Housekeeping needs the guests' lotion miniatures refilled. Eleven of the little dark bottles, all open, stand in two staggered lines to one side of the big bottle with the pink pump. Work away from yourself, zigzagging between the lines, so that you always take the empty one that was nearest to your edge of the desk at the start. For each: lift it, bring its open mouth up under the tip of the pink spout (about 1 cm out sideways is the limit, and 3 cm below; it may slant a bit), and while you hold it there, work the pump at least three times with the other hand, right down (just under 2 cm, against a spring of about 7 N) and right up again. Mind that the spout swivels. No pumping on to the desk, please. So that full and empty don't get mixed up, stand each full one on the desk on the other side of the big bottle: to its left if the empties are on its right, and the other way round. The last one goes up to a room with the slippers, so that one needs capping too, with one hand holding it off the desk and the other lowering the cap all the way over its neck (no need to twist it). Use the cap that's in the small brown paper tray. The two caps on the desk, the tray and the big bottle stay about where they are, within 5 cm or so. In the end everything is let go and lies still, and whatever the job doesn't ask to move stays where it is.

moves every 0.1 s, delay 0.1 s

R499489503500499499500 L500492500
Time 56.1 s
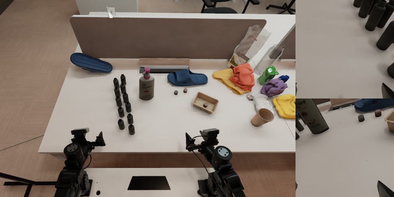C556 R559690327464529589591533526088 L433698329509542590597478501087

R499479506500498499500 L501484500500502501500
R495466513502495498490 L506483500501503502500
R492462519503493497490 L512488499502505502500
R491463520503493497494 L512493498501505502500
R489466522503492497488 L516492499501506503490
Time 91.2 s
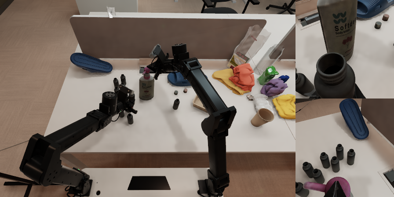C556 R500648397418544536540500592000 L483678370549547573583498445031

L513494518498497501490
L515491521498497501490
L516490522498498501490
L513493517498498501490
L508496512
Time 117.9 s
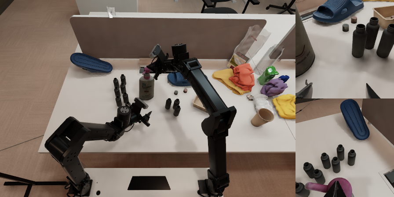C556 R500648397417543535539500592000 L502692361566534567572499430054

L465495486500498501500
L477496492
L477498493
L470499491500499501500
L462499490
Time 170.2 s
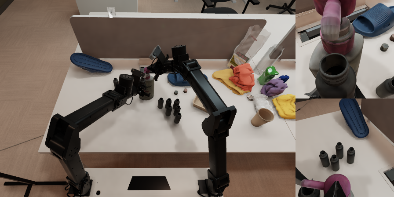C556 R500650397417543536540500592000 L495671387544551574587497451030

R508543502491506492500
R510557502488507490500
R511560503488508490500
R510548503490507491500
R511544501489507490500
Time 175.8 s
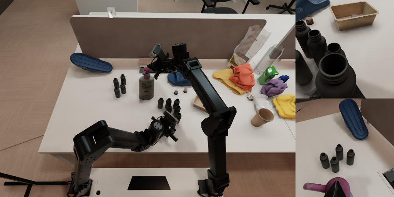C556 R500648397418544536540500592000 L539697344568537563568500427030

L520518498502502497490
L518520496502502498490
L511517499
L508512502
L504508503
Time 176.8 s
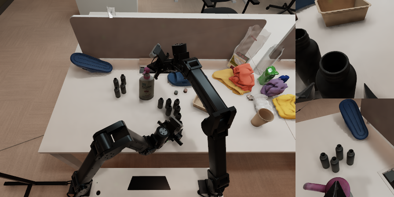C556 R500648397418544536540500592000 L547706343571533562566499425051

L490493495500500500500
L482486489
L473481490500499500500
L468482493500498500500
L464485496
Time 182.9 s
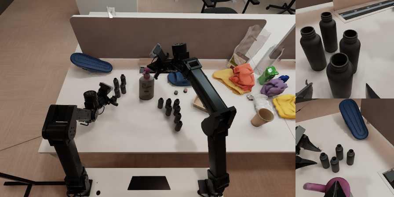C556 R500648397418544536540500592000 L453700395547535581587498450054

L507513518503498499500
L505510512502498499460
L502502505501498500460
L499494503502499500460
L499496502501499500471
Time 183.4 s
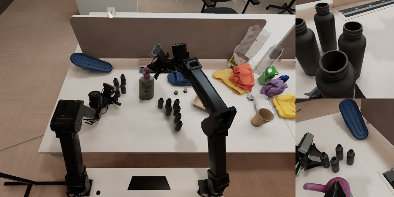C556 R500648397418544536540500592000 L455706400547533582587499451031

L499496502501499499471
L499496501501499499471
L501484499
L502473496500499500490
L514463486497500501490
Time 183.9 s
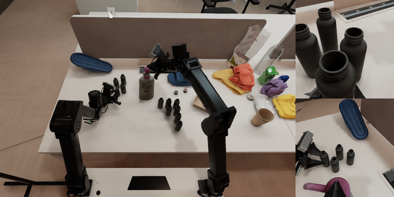C556 R500648397418544536540500592000 L455702400546532583587499451030

L524463477494500502490
L530474474493501502490
L528486476493500502490
L526494478492499502490
L517496485494499501490
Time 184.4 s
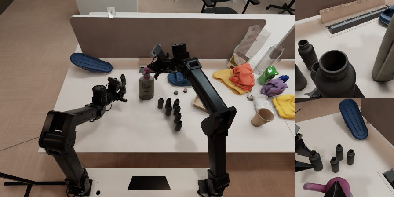C556 R500648397418544536540500592000 L467686391547538580587499450030

L518495486495499501490
L524493484496499502490
L530489481496500502490
L520492487497500501490
L519494488496499501490
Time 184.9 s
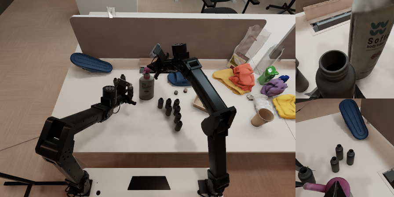C556 R500648397418544536540500592000 L480682384547543577586498449030

L525493486495499501490
L527491485495499501490
L523487498496499501490
L519483511497498502490
L517481519
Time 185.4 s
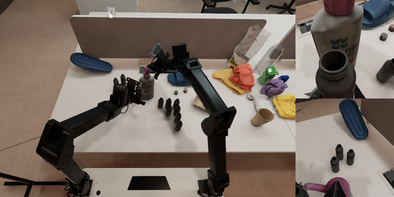C556 R500648397418544536540500592000 L491676381546548575586497449030

L514485520
L507494512
L502502503
L500505499
L500503500
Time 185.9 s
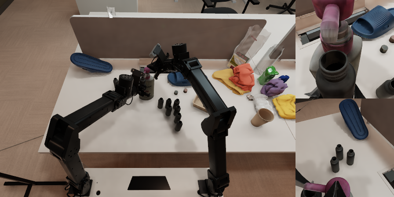C556 R500648397418544536540500592000 L495671387545549575587498450030

L500502500
L500502500
hold
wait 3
R502515501497501498500
R504530502495503496500
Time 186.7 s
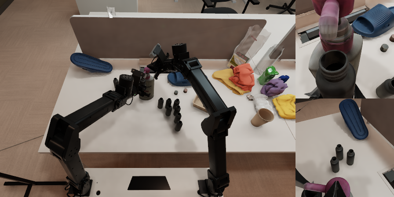C556 R500649397418544536540500592000 L495671387544550575587497450030

R505536503494504495500
R507542502492505494500
R509556502489506492500
R510558502488507491500
R510546502490507491500
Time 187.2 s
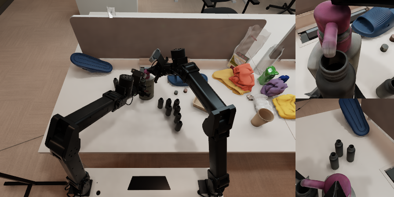C556 R500655398417543536540499592000 L495671387544550575587497450030

R511544500488507491500
R508521499491505493500
R505499498494502496500
R502488497497500499500
R499480496501498502500
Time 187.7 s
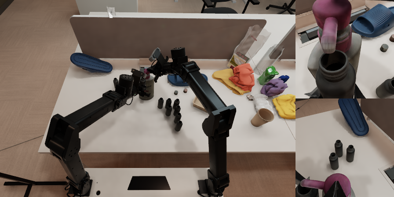C556 R500652398418544537540499592000 L495671387544550575587497450030

R502509498496501498500
R504528501493503496500
R505530502493504495500
R507543501491505493500
R509556501488506491500
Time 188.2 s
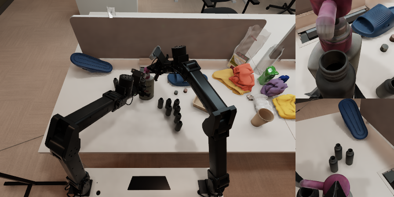C556 R500651398417543537540499592000 L495671387544550575587497450030

R510558502487507491500
R510546502489506492500
R511544500488506491500
R508521498491504494500
R504499497494502496500
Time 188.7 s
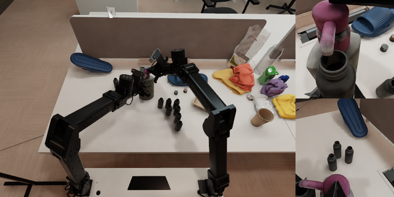C556 R500655398418543537540498591000 L495671387544550575587497450030

R501488496497500499500
R499481496501498501500
R502509498496500498500
R504527501494503496500
R505530502494503496500
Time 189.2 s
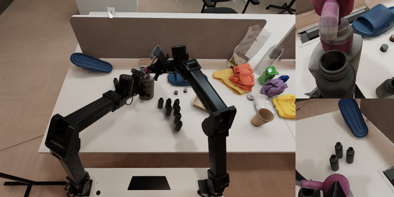C556 R501650398418544537540499591000 L495671387544550575587497450030

R507543501491505493500
R509556500488506491500
R510558501487507491500
R510545501489506492500
R510543500488506491500
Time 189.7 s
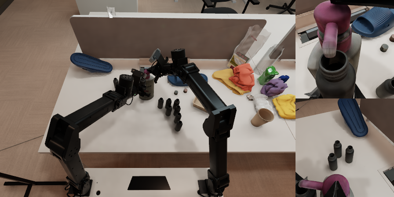C556 R500655398418543537540498591000 L495671387544550575587497450030

R507521498491504493500
R504499497494502496500
R501485497497500499500
R498474496501498502500
R499490497
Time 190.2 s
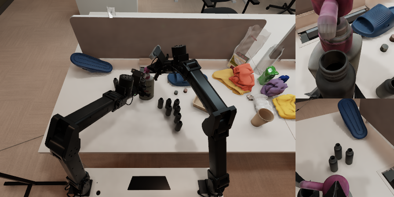C556 R501649398418544537541499591000 L495671387544550575587497450030

R499497498
hold
hold
hold
hold
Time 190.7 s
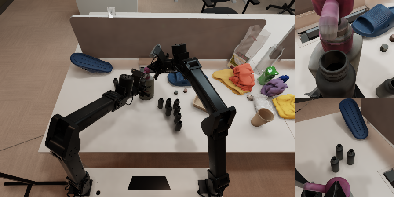C556 R500648397418544536540500592000 L495671387544550575587497450030

hold
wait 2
L496504491500501500490
L492507483
L495510473502503499490
L501509468504505497490
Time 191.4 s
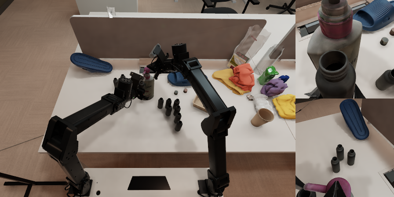C556 R500648397417544536540500592000 L493675382544551574587497450030

L504508471504505497490
L513506474504506497490
L522507476505506497490
L526509475505507498490
L527510478504506498490
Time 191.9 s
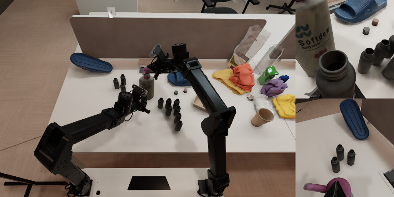C556 R500648397417544536540500592000 L499680369552547571582497442030

L529510481504505497490
L530512482504505497490
L530513484504506497490
L531513485504506497490
L531514486504506497490
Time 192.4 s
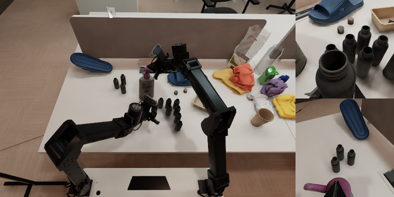C556 R500648397417544536540500592000 L514687360560542568575498434030

L530516487504506497490
L529518490504506497490
L529518491504506496490
L527521494504505496490
L524523498504504497490
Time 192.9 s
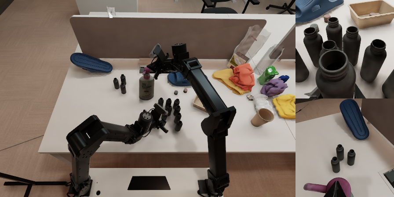C556 R500648397417544536540500592000 L528698354568537563569499427030

L517517499503503498490
L511512501503502498490
L508511502502501498490
L505508501
L502503499
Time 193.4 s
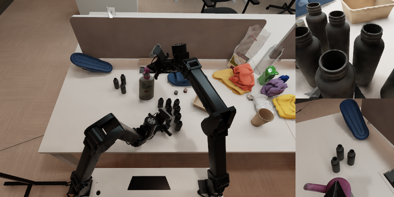C556 R500648397417544536540500592000 L534706355570533563567499426030

L500502498500501500525
L500502498500501500525
L500502498500501500521
L500501498500501500505
L491492493
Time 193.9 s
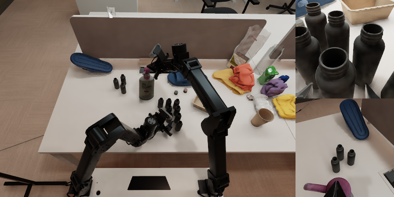C556 R500648397417544536540500592000 L534707355571533563567499425053

L481484488
L472478492501499500500
L467480498501497500500
L464484500500497501500
L476490500
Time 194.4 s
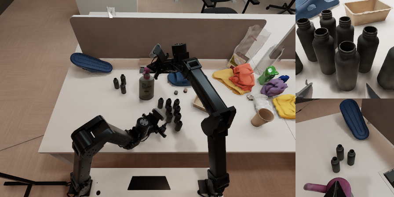C556 R500648397417544536540500592000 L524700351570533564567499426054

L476493505500498501500
L470496508499498502500
L464493512500497501500
L474495509
L476496509500498501500
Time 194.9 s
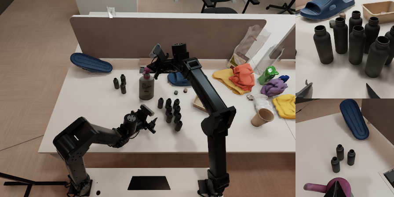C556 R500648397417544536540500592000 L509696355566533567572499430054

L472496512499498501500
L466495516499497501500
L475498511
L476499512500498501500
L474498515500498501500
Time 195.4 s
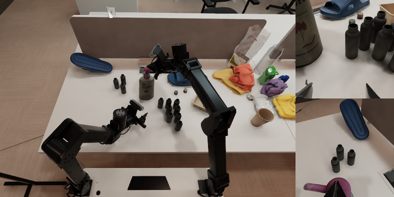C556 R500648397417544536540500592000 L497694360563534570574499433054

L467497520500497501500
L477497514
L479496515500498501500
L477496518500498501500
L470496523500497501500
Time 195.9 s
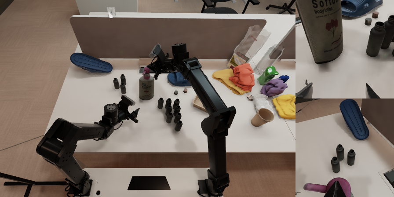C556 R500648397417544536540500592000 L485693368560535573578499437054

L478497516
L480498516499498500500
L478499519499498500500
L472498524499497501500
L480499517
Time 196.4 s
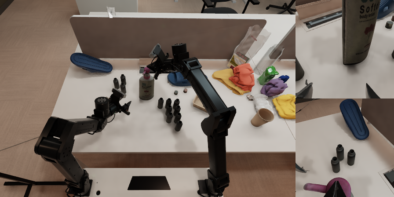C556 R500648397417544536540500592000 L472691378555534576581499442054

L482499518499498501500
L481499521
L479499523500498500500
L481499519500498500500
L490500510
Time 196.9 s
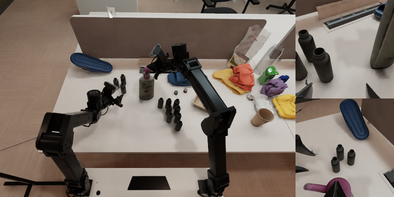C556 R500648397417544536540500592000 L461690388551535579584499446054

L495499509499500500500
L497500511
L496500512
L496500510499500501500
L496500508
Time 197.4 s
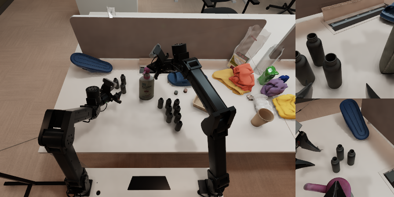C556 R500648397417544536540500592000 L459690393551535579584498447054

L497500508
L497501507500499500500
L497500507
L497499507
L498497505
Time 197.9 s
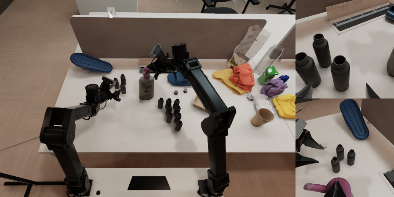C556 R500648397417544536540500592000 L457690397549535579585499447054

L498499502
hold
hold
L503507506
L507515512501500499500
L511523517
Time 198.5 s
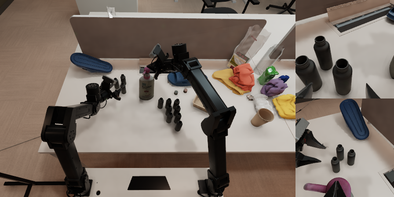C556 R500648397417544536540500592000 L458692399549535579585499447054

L514525520503499499500
L510516516503499499500
L508514515503499499500
L508513517503499499500
L506509511502499499460
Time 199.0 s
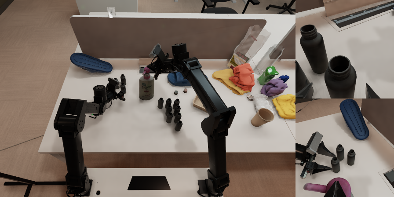C556 R500648397417544536540500592000 L462703406550533580585499447054

L502502505501499499460
L499495503501499499460
L499497502501499500471
L499498501500499500471
L499498501500499500471
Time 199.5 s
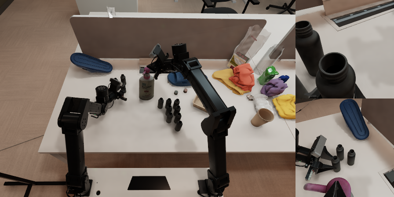C556 R500648397417544536540500592000 L464705408550533580585499448030

L500487499
L501476496
L509462484498500501490
L517457473495500502490
L523469469494500502490
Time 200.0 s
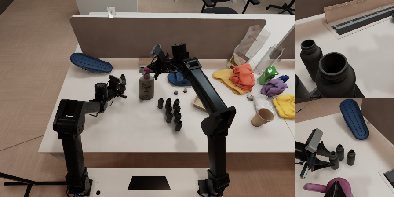C556 R500648397417544536540500592000 L465694405549533581586499448030

L522483470494499502490
L520493470493498502490
L513495480495499502490
L514493481496499502490
L518493477495498502490
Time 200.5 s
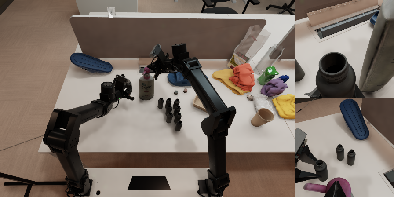C556 R500648397417544536540500592000 L476685393548540578586498448030

L524490472495499502490
L516494480496500501490
L514496481495499501490
L518495477495498502490
L519494478496499502490
